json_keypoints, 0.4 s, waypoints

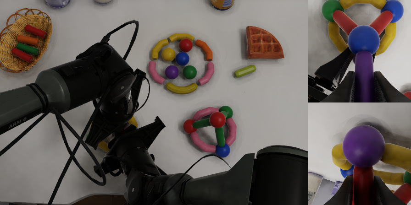R 220 83 49, 68 30 -67, -59 77 -25, 17. L 219 81 127, 0 2 -100, 85 -52 -1, 16. Camera -2 4 805, 36 1 -93, 2 -100 -1
{"right": {"points": [139.0, 46.3, 129.7, 231.3, 68.6, 54.0, 209.4, 97.0, 44.8]}, "left": {"points": [218.8, 78.8, 246.8, 234.1, 71.4, 126.6, 203.0, 90.4, 127.0]}}

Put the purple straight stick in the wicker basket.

{"right": {"points": [140.7, 45.0, 128.8, 229.2, 71.9, 51.3, 214.7, 90.7, 45.2]}, "left": {"points": [208.5, 63.7, 281.5, 218.3, 58.7, 161.5, 200.5, 69.6, 161.4]}}
